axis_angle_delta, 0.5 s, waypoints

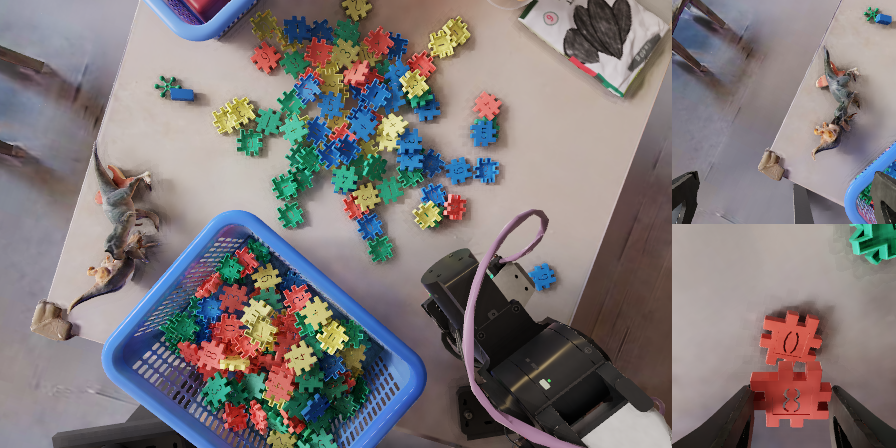R 179 -202 52, -6 -3 -100, -84 -54 6, 37. L 270 352 314, 48 1 -88, -1 -100 -1, 90. Camera 350 -29 550, -7 -5 -100, -12 -99 6

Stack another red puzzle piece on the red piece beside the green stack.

right position: 0.0 -0.7 -1.0; rotation: 0.38 -0.72 0.58 3.5; gripper: 3.0
left position: 0.0 0.0 0.0
